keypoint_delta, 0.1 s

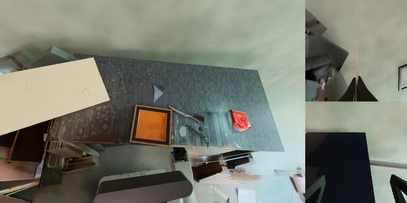R 236 961 297, -10 38 92, 99 -1 11, 89. L -537 610 143, 0 -21 98, 28 -94 -20, 3. Camera 726, 11 90 43, 99 -12 0

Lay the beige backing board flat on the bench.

L520514515503507501507499499
